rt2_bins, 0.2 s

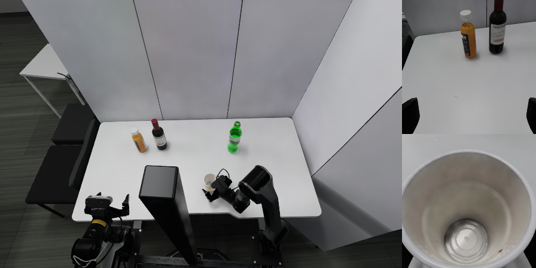R 255 -70 38, 61 55 -57, 68 -74 2, 92. L 113 312 273, 87 1 -49, -4 -99 -10, 100. Camera -171 -41 1096, 57 2 -82, 0 -100 -2

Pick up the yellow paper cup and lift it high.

0 129 130 125 127 129 130 85 128 128 128 128 128 128 0
